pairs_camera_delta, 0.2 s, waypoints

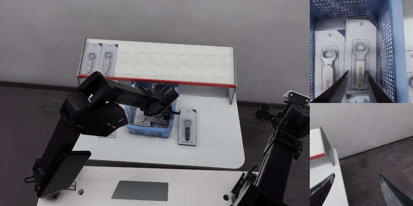R 426 35 867, 38 -34 86, 89 39 -24, 88. L 16 38 1071, 8 12 99, 98 17 -10, 35. Camera 943, 1 -55 -83

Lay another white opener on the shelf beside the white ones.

R: position x=+0 y=+0 z=+0 rotation rx=-0.1 ry=+0.0 rz=+0.1 | L: position x=+4 y=-1 z=+2 rotation rx=+0.3 ry=+0.6 rz=+0.3 grip=+1
